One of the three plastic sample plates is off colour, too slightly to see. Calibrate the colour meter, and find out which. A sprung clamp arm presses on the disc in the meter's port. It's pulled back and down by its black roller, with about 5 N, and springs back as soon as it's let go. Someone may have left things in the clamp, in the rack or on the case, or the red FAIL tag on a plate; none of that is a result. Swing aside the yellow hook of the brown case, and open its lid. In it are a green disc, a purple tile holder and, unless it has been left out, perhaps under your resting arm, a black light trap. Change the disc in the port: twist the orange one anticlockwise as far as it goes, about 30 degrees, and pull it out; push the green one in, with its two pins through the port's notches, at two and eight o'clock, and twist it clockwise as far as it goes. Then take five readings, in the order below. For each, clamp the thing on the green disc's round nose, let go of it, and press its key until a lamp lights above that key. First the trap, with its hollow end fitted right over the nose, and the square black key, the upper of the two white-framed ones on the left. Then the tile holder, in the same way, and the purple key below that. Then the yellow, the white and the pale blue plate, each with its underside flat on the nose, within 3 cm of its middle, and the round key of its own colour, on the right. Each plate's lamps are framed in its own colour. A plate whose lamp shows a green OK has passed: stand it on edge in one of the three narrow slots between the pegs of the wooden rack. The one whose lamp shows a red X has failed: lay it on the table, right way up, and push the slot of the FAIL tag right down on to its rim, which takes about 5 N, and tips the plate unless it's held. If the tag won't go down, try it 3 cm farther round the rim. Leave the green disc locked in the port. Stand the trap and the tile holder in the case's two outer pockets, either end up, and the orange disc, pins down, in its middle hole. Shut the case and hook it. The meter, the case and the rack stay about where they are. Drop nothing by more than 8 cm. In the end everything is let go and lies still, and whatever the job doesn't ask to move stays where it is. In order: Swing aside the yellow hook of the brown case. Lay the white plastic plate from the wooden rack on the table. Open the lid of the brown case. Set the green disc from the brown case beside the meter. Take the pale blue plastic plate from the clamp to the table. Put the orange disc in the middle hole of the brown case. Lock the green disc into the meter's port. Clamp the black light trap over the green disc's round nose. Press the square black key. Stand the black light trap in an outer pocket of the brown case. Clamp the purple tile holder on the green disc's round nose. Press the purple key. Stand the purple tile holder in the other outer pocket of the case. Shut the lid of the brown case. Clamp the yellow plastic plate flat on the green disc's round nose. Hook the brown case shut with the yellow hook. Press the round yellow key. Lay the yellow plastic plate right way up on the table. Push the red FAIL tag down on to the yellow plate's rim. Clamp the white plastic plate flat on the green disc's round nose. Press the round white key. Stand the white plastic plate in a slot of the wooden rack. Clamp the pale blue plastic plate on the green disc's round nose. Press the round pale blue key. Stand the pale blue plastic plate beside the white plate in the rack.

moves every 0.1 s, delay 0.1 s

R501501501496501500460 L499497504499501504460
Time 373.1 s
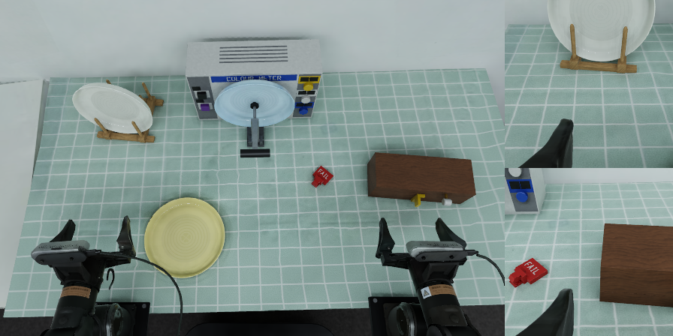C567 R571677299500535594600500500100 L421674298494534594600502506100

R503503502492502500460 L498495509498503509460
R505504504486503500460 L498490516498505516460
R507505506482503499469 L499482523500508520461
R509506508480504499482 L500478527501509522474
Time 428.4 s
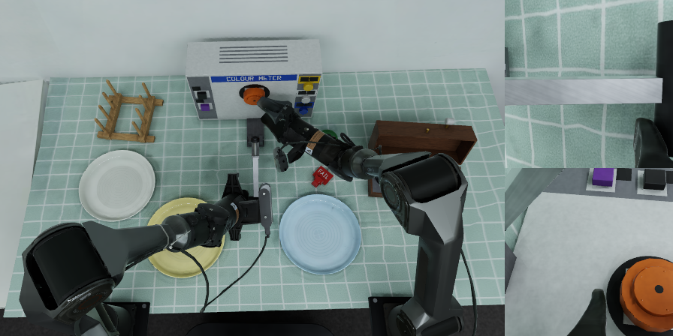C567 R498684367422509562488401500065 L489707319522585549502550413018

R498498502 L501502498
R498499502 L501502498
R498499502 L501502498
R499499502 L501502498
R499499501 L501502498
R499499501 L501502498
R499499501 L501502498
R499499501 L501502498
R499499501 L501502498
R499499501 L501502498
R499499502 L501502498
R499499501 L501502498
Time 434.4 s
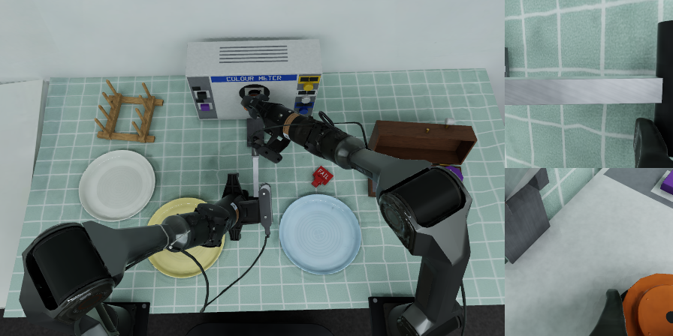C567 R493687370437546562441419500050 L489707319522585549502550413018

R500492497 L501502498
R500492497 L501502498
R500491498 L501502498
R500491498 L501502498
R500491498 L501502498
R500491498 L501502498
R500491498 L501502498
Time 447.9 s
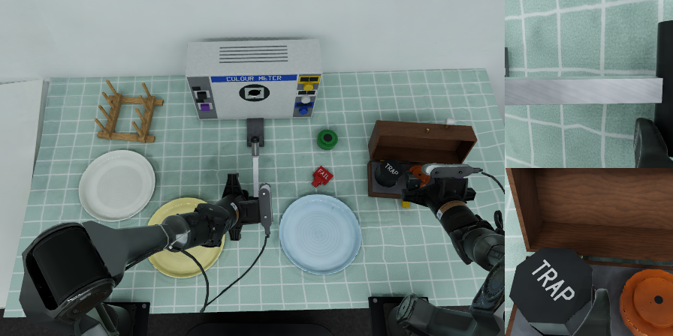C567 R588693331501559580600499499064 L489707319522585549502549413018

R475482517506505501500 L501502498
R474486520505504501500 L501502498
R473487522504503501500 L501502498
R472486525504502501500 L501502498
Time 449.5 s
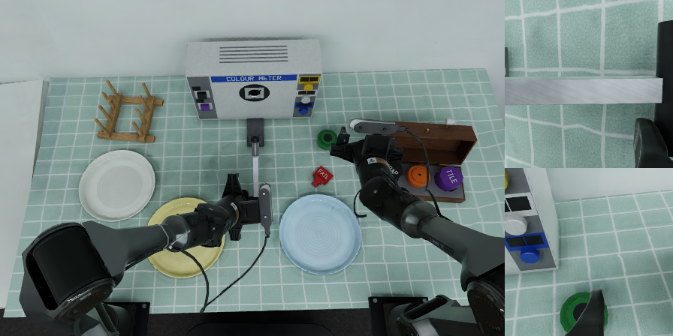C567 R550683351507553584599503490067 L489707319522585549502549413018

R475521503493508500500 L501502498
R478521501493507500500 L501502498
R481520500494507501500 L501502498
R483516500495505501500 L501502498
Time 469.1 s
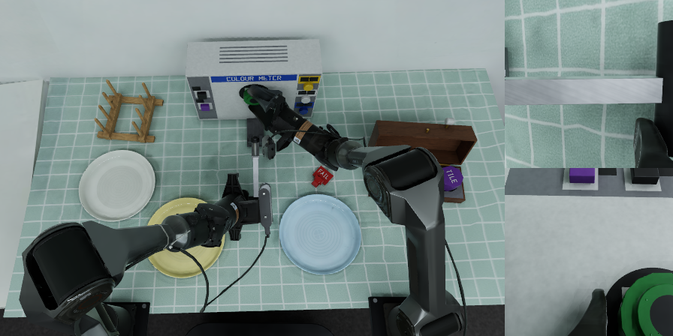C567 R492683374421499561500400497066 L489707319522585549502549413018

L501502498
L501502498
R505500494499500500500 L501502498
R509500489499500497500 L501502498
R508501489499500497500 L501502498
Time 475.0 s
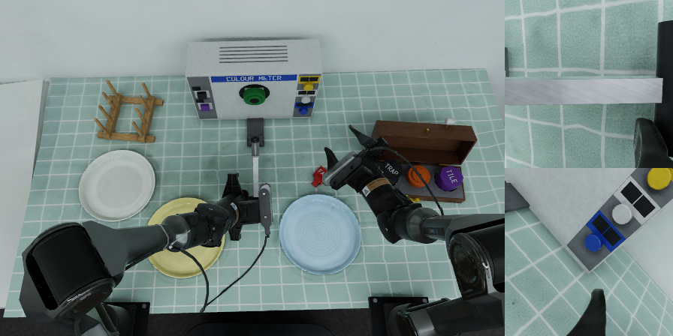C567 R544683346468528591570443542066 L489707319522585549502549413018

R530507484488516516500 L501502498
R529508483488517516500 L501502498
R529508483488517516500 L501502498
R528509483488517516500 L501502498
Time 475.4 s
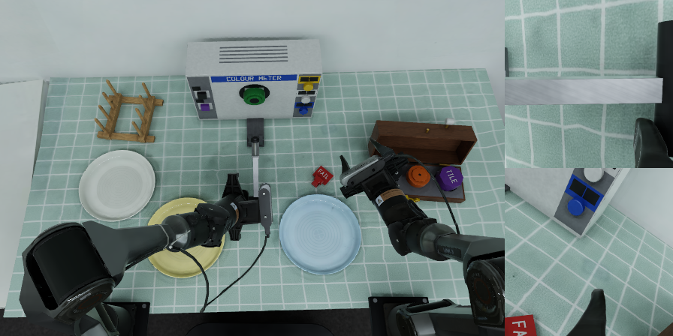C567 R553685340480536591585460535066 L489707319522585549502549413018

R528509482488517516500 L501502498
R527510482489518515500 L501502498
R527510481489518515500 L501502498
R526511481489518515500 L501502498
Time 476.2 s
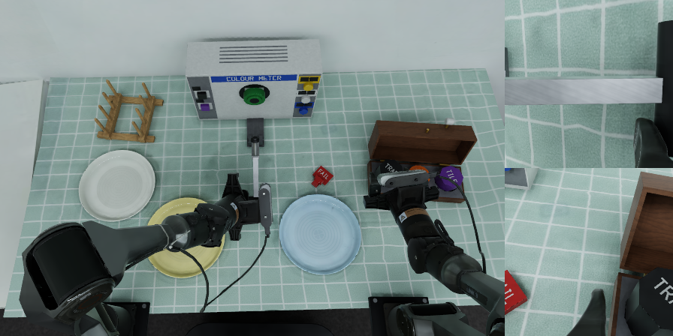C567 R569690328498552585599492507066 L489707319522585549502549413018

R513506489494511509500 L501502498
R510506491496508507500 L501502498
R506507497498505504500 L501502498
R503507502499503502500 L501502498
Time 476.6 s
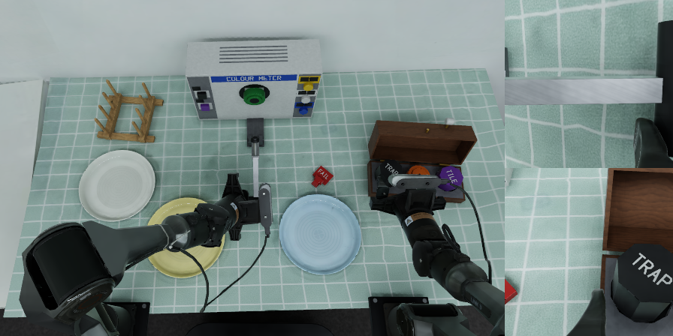C567 R573691325503556583600500497066 L489707319522585549502549413018

R501507506 L501502498
R500508508 L501502498
R500507508 L501502498
R500506508 L501502498
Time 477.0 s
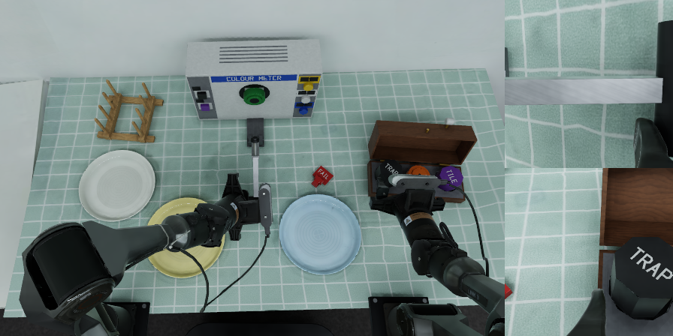C567 R573694326503557582600500497066 L489707319522585549502549413018

R500504507 L501502498
R499502506 L501502498
R499500505 L501502498
R499500505 L501502498
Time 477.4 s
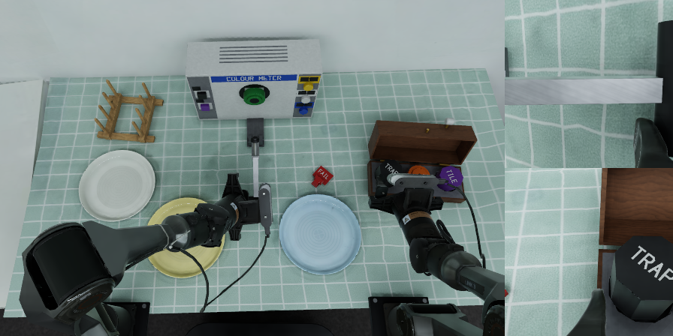C567 R573695327503557582600500496066 L489707319522585549502549413018

R500500504 L501502498
R500500504 L501502498
R500500504 L501502498
R499499505 L501502498
R499500504 L501502498
R500500504 L501502498
R500500504 L501502498
R499500504 L501502498
R499500504 L501502498
R500500504 L501502498
R500500504 L501502498
R499500504 L501502498
R499500504 L501502498
R500500504 L501502498
R500500504 L501502498
R499500504 L501502498
R499500504 L501502498
R500500504 L501502498
R500500504 L501502498
R499500504 L501502498
R499500504 L501502498
R500508512 L501502498
R500514518 L501502498
R500511518 L501502498
R500508518 L501502498
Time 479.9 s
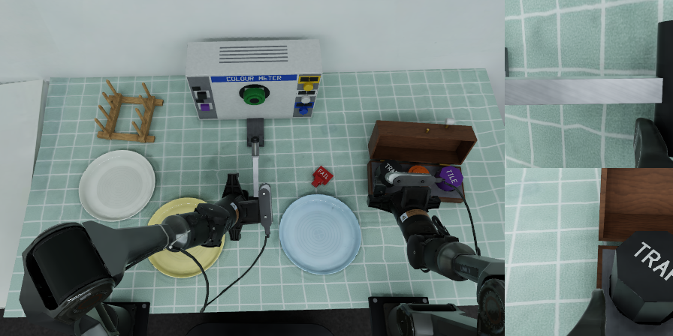C567 R573699329504558581600499496066 L489707319522585549502549413018

R500508517 L501502498
R500509516 L501502498
R500508514 L501502498
R500505511 L501502498
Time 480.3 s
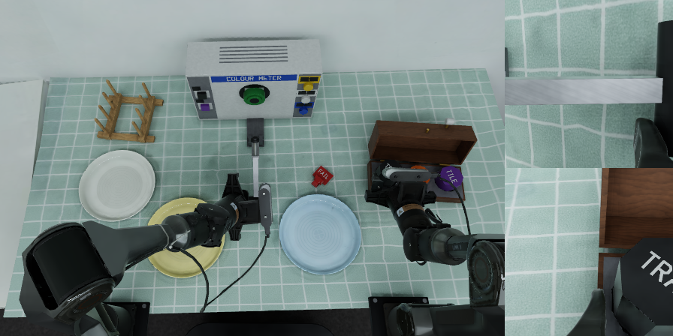C567 R573702333504558581600499496066 L489707319522585549502549413018

R499503511 L501502498
R499503512 L501502498
R500504513 L501502498
R500505513 L501502498
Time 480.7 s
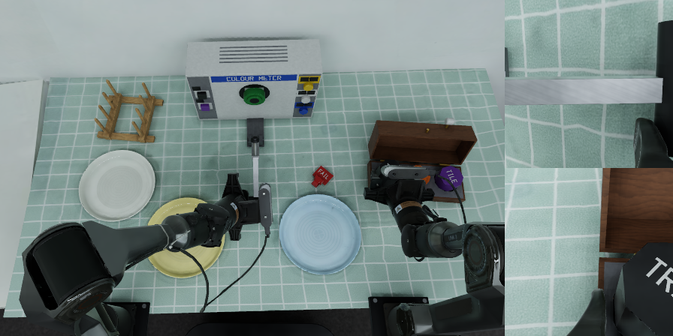C567 R573703335504558582600499496066 L489708319522585549502549413018

R499503510 L501502498
R499501507 L501502498
R499500506 L501502498
R499500505 L501502498
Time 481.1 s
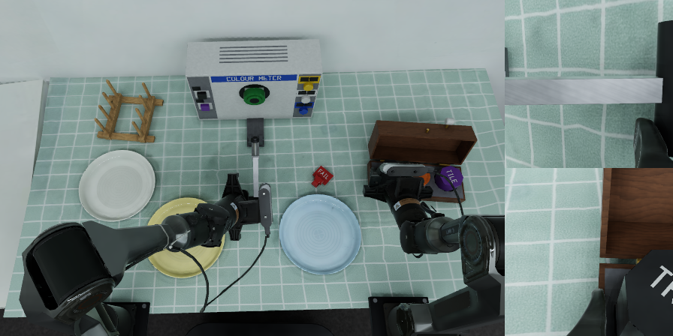C567 R573704336504558582600499496066 L489708319522585549502549413018

R499500505 L501502498
R499500505 L501502498
R499500505 L501502498
R499501505 L501502498
R499500504 L501502498
R500500503 L501502498
R500500502 L501502498
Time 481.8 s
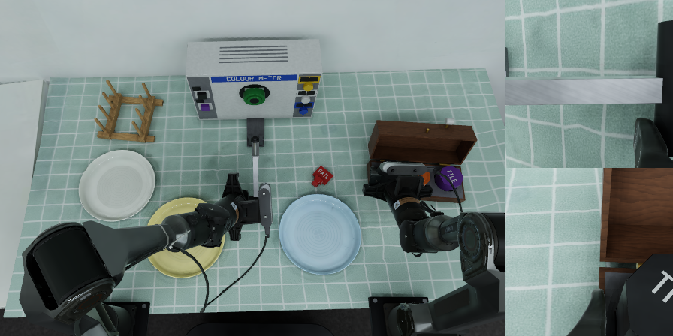C567 R573704337504557582600500496066 L489708319522585549502549413018

R499500502 L501502498
L501502498
L501502498
L501502498
L501502498
L501502498
L501502498
L501502498
L501502498
R500500500500500500460 L501502498
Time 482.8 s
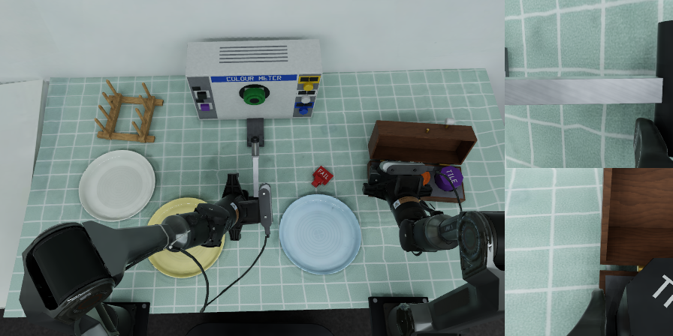C567 R573704337504557582600500496066 L489708319522585549502549413018

R500500500500501500460 L501502498
R500500500500501500460 L501502498
R500500500500500500460 L501502498
R500500500500500500460 L501502498
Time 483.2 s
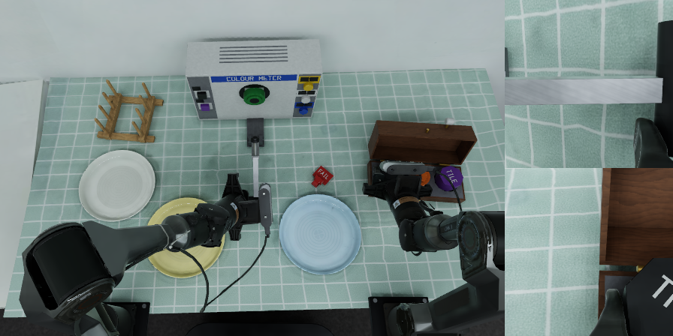C567 R573704337504557582600500495050 L489708319522585549502549413018

R500500500500500500460 L501502498
R500488498 L501502498
R500476497 L501502498
R493472498502494496490 L501502498
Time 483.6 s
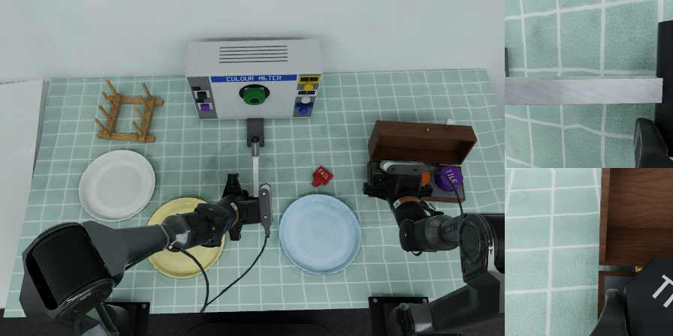C567 R573702337504557582600500495050 L489708319522585549502549413018

R486473500505488491490 L501502498
R480479502507483487490 L501502498
R477482503508481485490 L501502498
R476484504509481484490 L501502498
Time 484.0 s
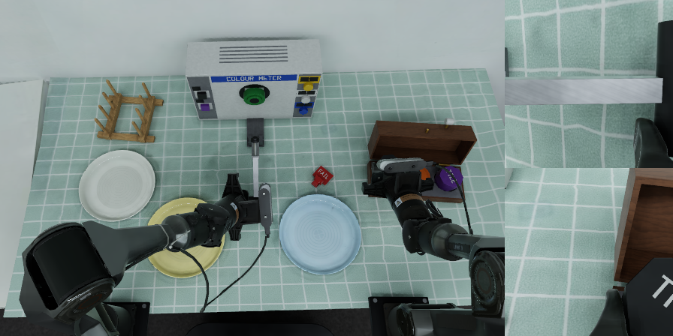C567 R568696337497554584599491509050 L489708319522585549502549413018

R476484506510481484490 L501502498
R475484508511481484490 L501502498
R475485510511481484490 L501502498
R474486513511481484490 L501502498
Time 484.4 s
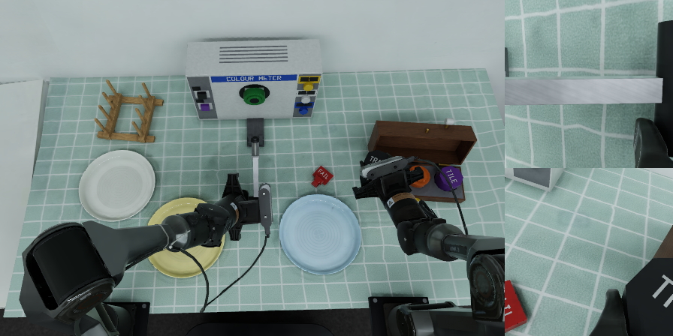C567 R561692339487547588592473528050 L489708319522585549502549413018

R474487516511481484490 L501502498
R473488517511482484490 L501502498
R473489517511482484490 L501502498
R473490516511482484490 L501502498
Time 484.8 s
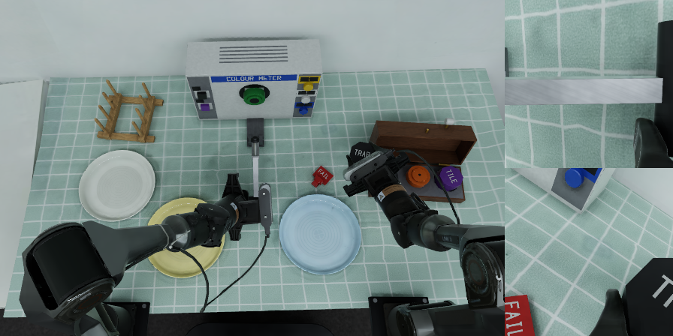C567 R552690344477541588579455542050 L489708319522585549502549413018

R473490516512482485490 L501502498
R472490514512482485490 L501502498
R472490513512482485490 L501502498
R472490512512482484490 L501502498
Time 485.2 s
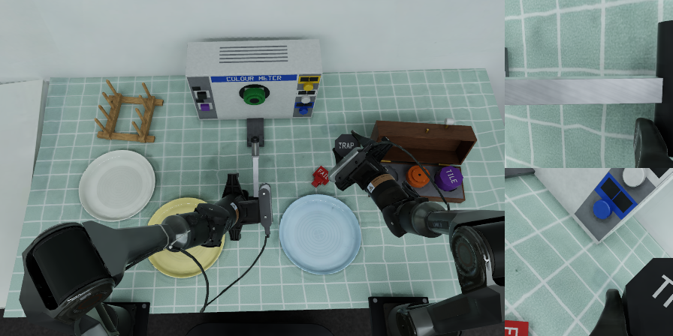C567 R544688349465536586561438550050 L489708319522585549502549413018

R472491511513482484490 L501502498
R472491510513483484490 L501502498
R472491509513483485490 L501502498
R472490509513483485490 L501502498
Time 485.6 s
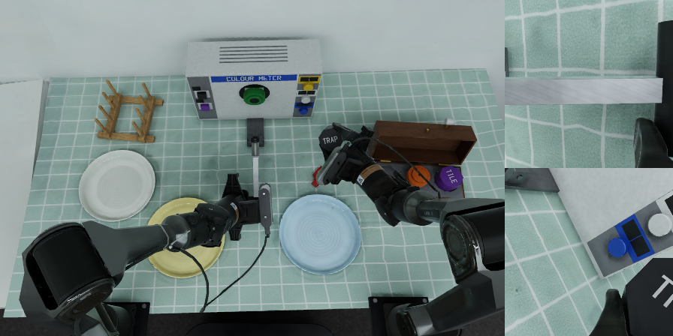C567 R535687353454533583538423552050 L489708319522585549502549413018

R472491508513483485490 L501502498
R472492508514483485490 L501502498
R472494508513483485490 L501502498
R472494509513484485490 L501502498
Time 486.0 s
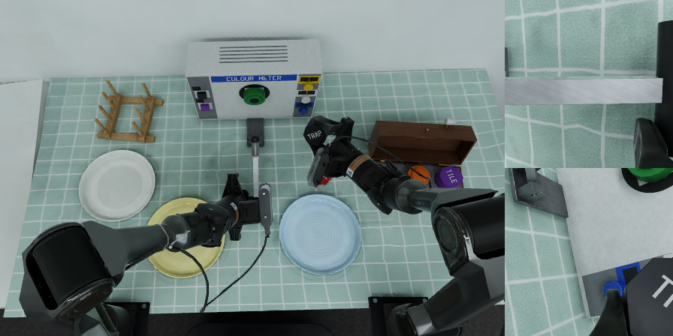C567 R526685356444530577515412546050 L489708319522585549502549413018

R472494509513484485490 L501502498
R473496509513484484490 L501502498
R473498509513484484490 L501502498
R473498508514484484490 L501502498
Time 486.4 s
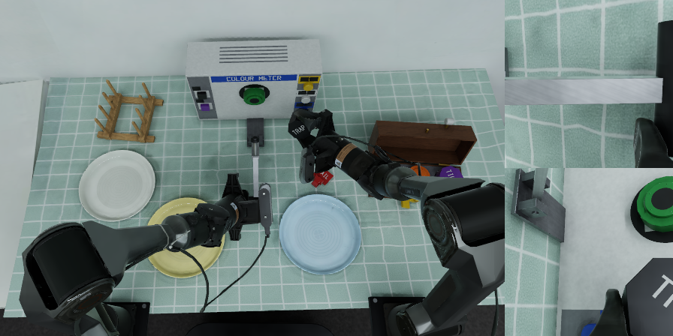C567 R516684359435530570493406533050 L489708319522585549502549413018

R473498508514485485490 L501502498
R473498507514485485490 L501502498
R473498507514485485490 L501502498
R475498506513486486490 L501502498
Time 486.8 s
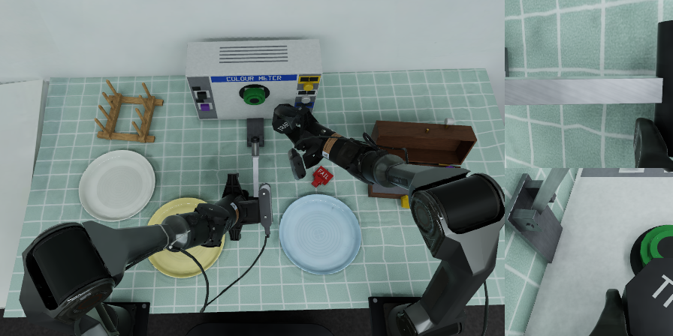C567 R507685361427531561473405516050 L489708319522585549502549413018

R478498505512487487490 L501502498
R483498504510490489490 L501502498
R487497504507492493490 L501502498
R489497504504494496490 L501502498
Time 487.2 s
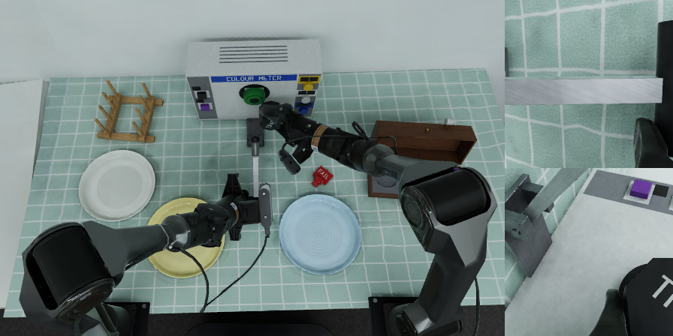C567 R500685363423533555461408501050 L489708319522585549502549413018

R491497504503495498490 L501502498
R491497504502495498490 L501502498
R491497504501495499490 L501502498
R491496503501495499490 L501502498
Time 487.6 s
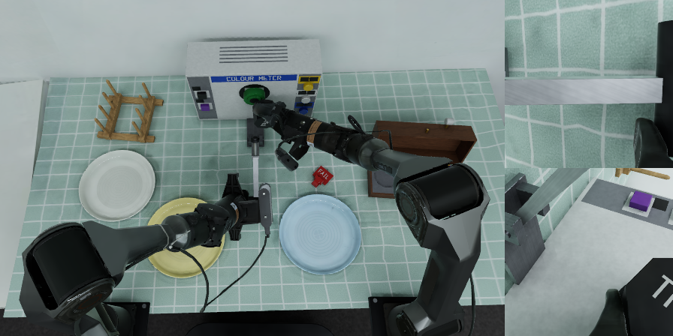C567 R497685364420534550459409496050 L489708319522585549502549413018

R493496502501497500490 L501502498
R496496502 L501502498
R498495501 L501502498
R499495501 L501502498
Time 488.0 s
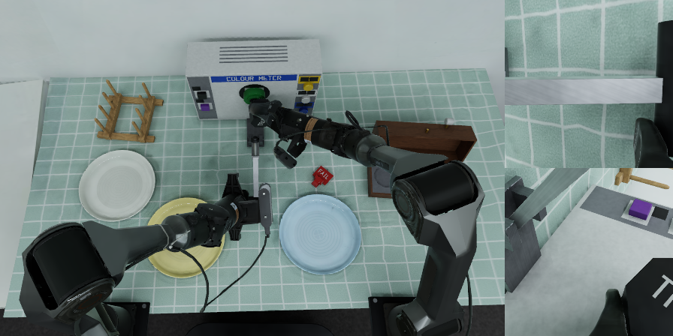C567 R496686364419534548458409495050 L489708319522585549502549413018

R499494501 L501502498
R499494501 L501502498
R499494501 L501502498
R499494501 L501502498
R499494501 L501502498
R499495501 L501502498
R500496500 L501502498
R500496500 L501502498
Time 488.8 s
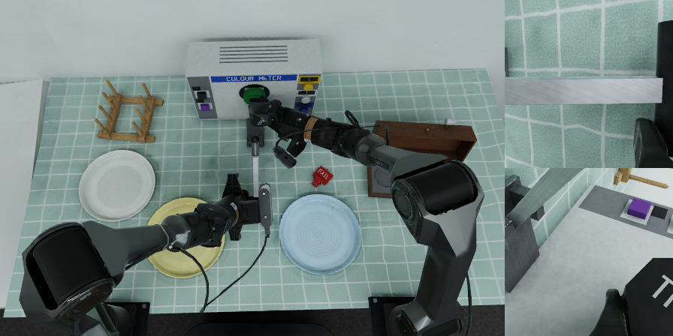C567 R496685365419534548459409495050 L489708319522585549502549413018

R500496500 L501502498
R500496500 L501502498
R500496500 L501502498
R500497500 L501502498
R500497500 L501502498
R500497500 L501502498
R500497500 L501502498
R500497500 L501502498
R500497500 L501502498
R500497500 L501502498
R500497500 L501502498
R500497500 L501502498
R500498500 L501502498
L501502498
L501502498
L501502498
R499499503 L501502498
R498499506 L501502498
R498499509 L501502498
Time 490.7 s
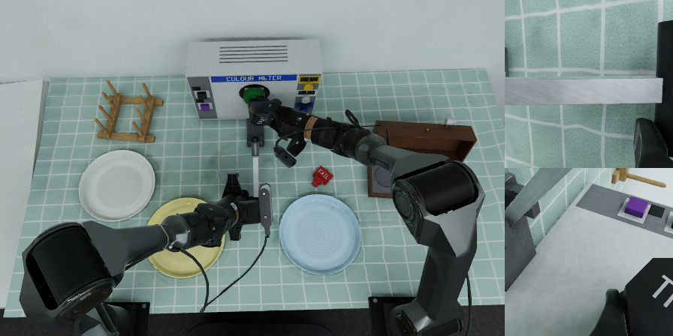C567 R495684365419533548459409494050 L489708319522585549502549413018

R498503510 L501502498
R497507508 L501502498
R497509507498500498490 L501502498
R497508508 L501502498
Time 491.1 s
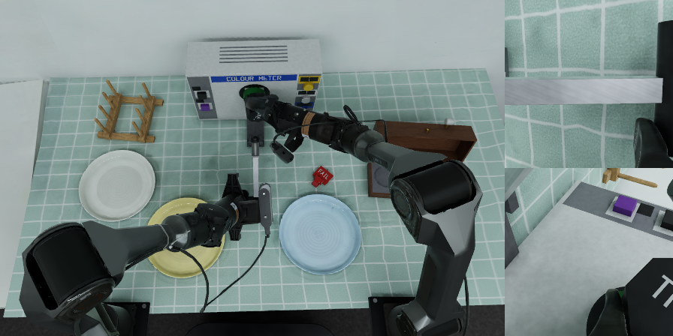C567 R493683366418532547460409493050 L489708319522585549502549413018

R497507508 L501502498
R498506509499508499490 L501488501501500499490
R499506511499512499490 L501477503503500499490
R499506510500511499490 L501477503503501500490
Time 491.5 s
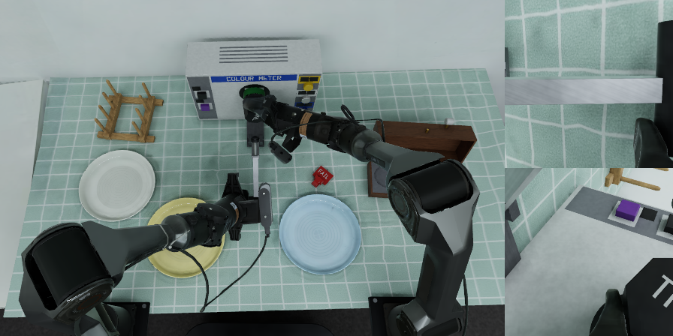C567 R492684366420534549459409496050 L489706320522584549502550413018

R500503509500507499490 L501475505503500500490
R501501506501504500490 L501475506504500500490
R501500506 L501475507504500500490
R501500506 L501477507504500500490
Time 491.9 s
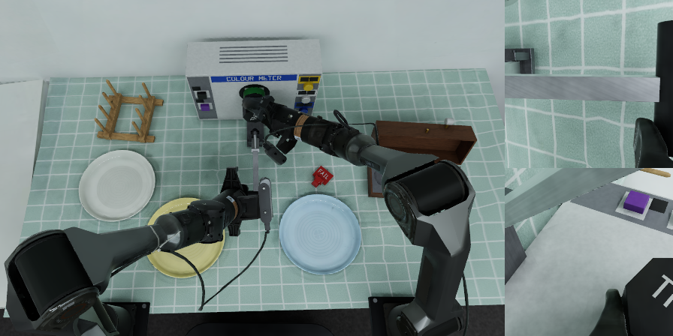C567 R492685367422534553459409498050 L489700321522583551502552415018

R501500506 L501481506503500500490
R501500505 L501483506
R501500505 L501484506
R501500506 L501484506503500500490
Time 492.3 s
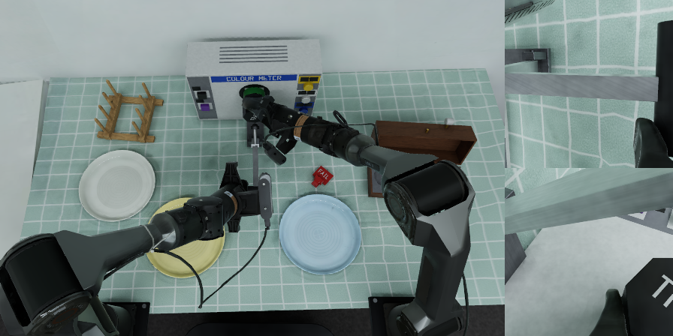C567 R492685367422534553459409498050 L489696322522583552502553415018

R501500506 L501483507503500500490
R501500505 L501483507504500500490
R501500505 L501484506503500500490
R501501505 L501487505
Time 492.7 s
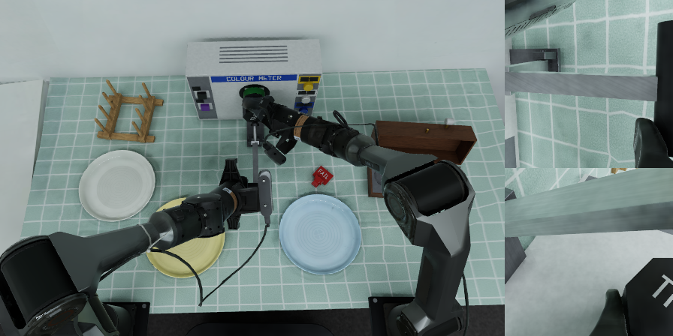C567 R492685367422534553459409498050 L489694323522582553502554416018

R501500505 L501489504
R501500505 L501491503502500500523
R501501505 L501491503502500500523
R501500505 L501491503502500500517
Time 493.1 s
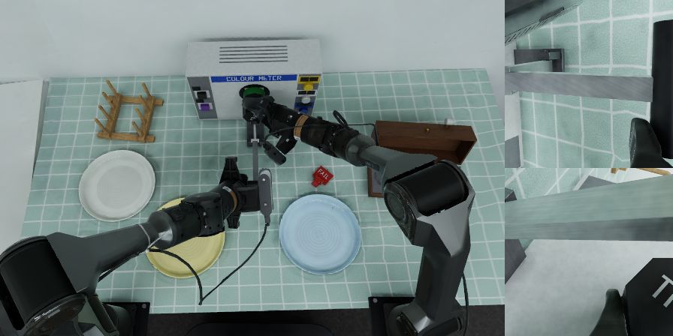C567 R492685367422534553459409498050 L489693324522582553501554416039

R501500505 L501491503
R501500505 L501491503
R501501505 L501491503
R501500505 L501491503
R501500505500502500523 L501491503
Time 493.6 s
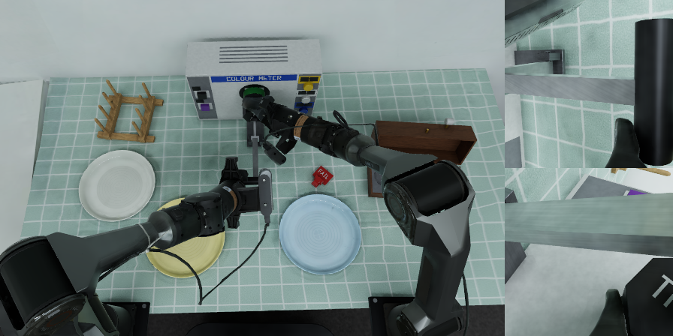C567 R492685367422534553459409498050 L489693324522582553500554416040

R501500505500502500523 L501491503
R501501505500502499518 L501492503
R502504503 L501493502
R502506502 L501493502
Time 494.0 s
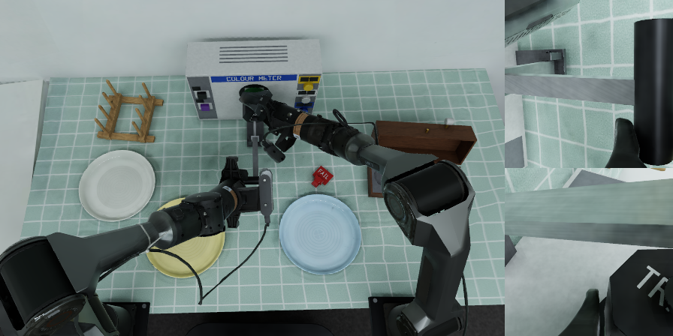C567 R492683368422532554460408497071 L489693324522582553499555416040

R503506502 L501493502
R503507501 L501494502
R503507501 L501494502
R503507501 L501493502
R503507501 L501494502
R503507501 L501494503
R502506501 L501494502
R502505501 L501494502
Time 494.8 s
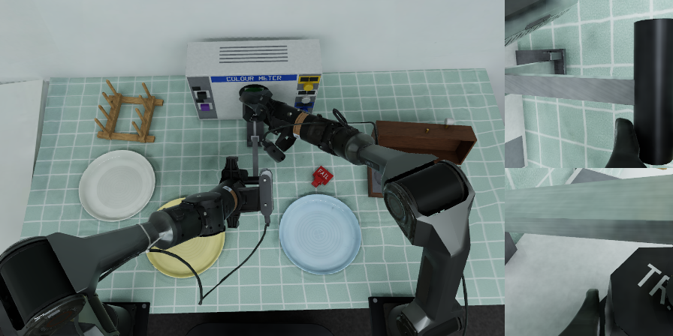C567 R492683369423533555459409497071 L489693324522582553499555416040

R501504500 L501493502
R500503500 L501494502
R500503500 L501494502
R500503500 L501494502
R500503500 L501494502
R500503500 L501493502
R500503500 L501494502
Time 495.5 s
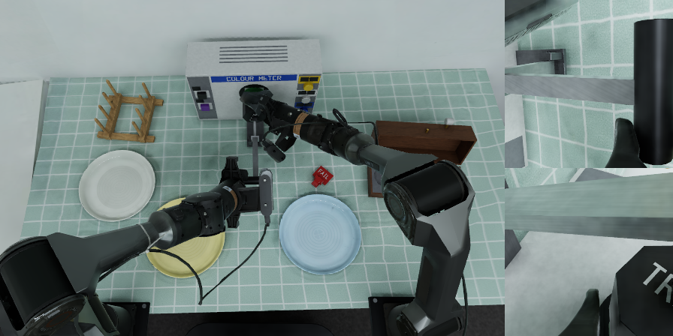C567 R492684369423534555458409498071 L489693324522582553499555416040

R500503500 L501495503
R500502500 L501496503
R500502500 L500496503
R500502500 L501496503
R501502500 L501496503
R501502500 L501496503
L501496503
R501502500 L500496503
L500496503
L500497503
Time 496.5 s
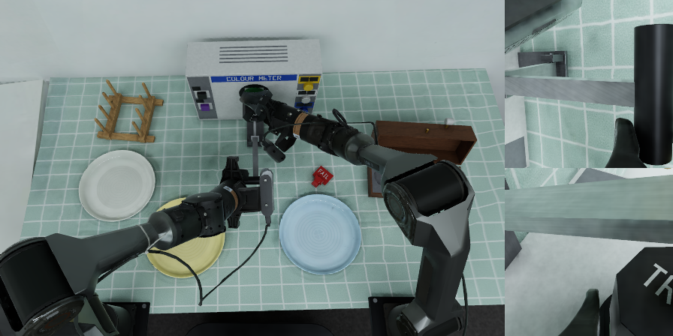C567 R492684369423534555458409497071 L490692324522581554500555417040

L499497503
L499497502
L499498502
L494486496500498498500
L489474488500497497500
L483473490499493491460
L477481495497490486460
L476490504496487483476
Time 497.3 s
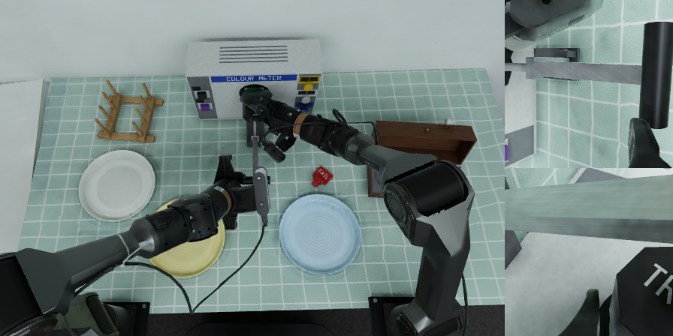C567 R492684369423534555458409497071 L486683321526579555510554417004

L479493510497486481500
L484494517498486480500
L486494522499486479500
L487494527500485479500
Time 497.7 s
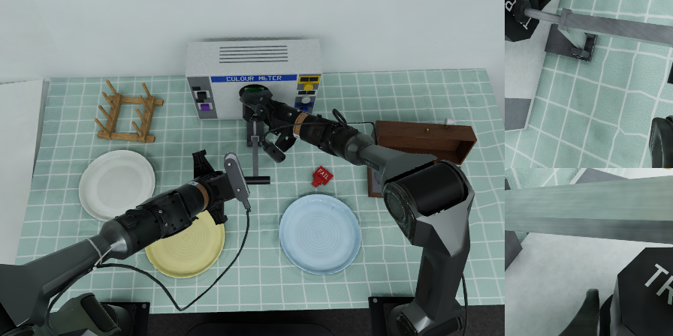C567 R492684369423534555458409498071 L480681325533575557535547419000

L487494531501485479500
L487496534502485479500
L487499536502485479500
L486503536502485479500
